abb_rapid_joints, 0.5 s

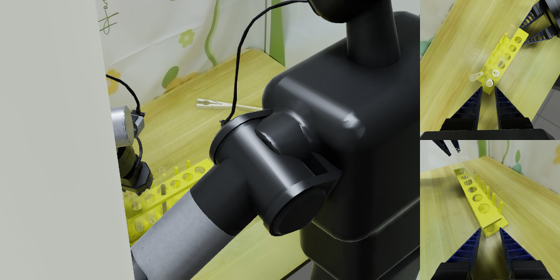R joints -4 -21 31 -110 -40 48 -123, 326 27 51, 42 70 -57, 86 -51 0, 45. L joints -17 53 -5 -119 66 89 113, 343 228 143, 20 -35 -91, -85 -53 2, 31. Camera -439 667 1198, 54 -44 -72, -63 -77 0
T_ROB_R: MoveAbsJ [-4.4,-21.0,30.6,-110.4,-40.0,47.7,-123.3], vmax, fine, tool0;
T_ROB_R: g_MoveTo 45.0;
T_ROB_L: MoveAbsJ [-16.6,52.6,-5.1,-119.2,66.2,89.1,113.0], vmax, fine, tool0;
T_ROB_L: g_MoveTo 30.6;

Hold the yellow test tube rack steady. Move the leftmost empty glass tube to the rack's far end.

T_ROB_R: MoveAbsJ [-7.3,-19.8,32.8,-105.7,-39.6,45.1,-123.0], vmax, fine, tool0;
T_ROB_R: g_MoveTo 5.8;
T_ROB_L: MoveAbsJ [-17.9,51.2,-9.5,-116.6,63.1,86.9,112.8], vmax, fine, tool0;
T_ROB_L: g_MoveTo 0.0;
